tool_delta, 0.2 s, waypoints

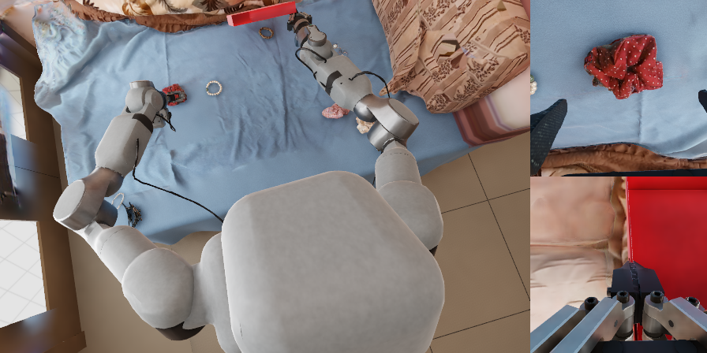R 98 945 831, -25 35 90, -96 -1 -26, 2. L -376 1048 528, -6 85 52, -99 0 -12, 99. Camera 1137, 0 98 19, 100 0 0

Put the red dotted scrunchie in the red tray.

R519498507500500499498 L501498531493499491501
